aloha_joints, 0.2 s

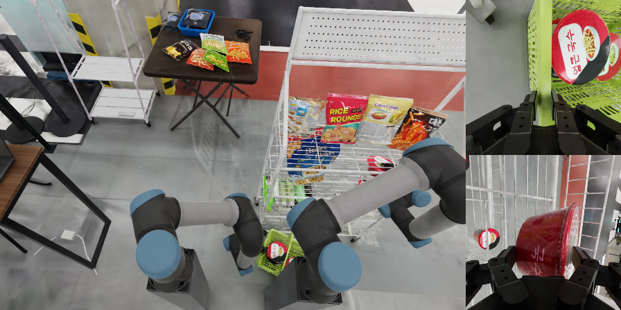R joints -245 -20 97 -192 -42 212, 561 -699 711, 79 6 -61, 61 5 79, 69. L joints -244 40 53 -198 -106 -43, 256 -134 188, -15 -35 -93, -36 -85 38, 17. Camera -165 48 1849, 56 2 -83, 6 -100 2
[-4.264, 0.706, 0.925, -3.462, -1.854, -0.759, 0.20, -4.274, -0.347, 1.701, -3.358, -0.738, 3.695, 0.82]

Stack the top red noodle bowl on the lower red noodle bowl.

[-4.264, 0.706, 0.925, -3.462, -1.854, -0.759, 0.00, -4.274, -0.347, 1.701, -3.356, -0.738, 3.695, 0.50]
